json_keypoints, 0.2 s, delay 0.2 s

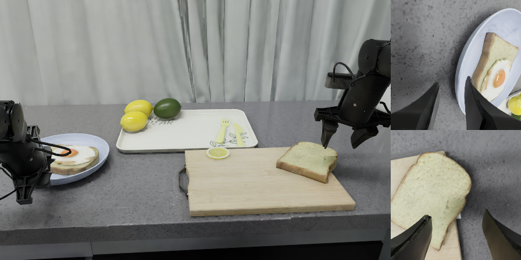R 344 -309 92, 35 0 -94, -17 -98 -7, 55. L 310 307 58, 57 3 -82, 82 6 57, 29. Camera -273 59 426, 90 -8 -43, -9 -100 0
{"right": {"points": [302.8, -309.0, 204.7, 350.6, -271.6, 94.5, 337.9, -345.4, 89.5]}, "left": {"points": [241.7, 302.7, 156.6, 330.1, 307.9, 72.1, 290.4, 305.2, 44.3]}}

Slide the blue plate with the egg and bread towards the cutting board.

{"right": {"points": [302.8, -309.0, 204.7, 350.5, -272.2, 94.5, 338.0, -344.8, 89.6]}, "left": {"points": [252.8, 304.0, 138.0, 340.8, 310.3, 53.3, 301.4, 307.8, 25.7]}}
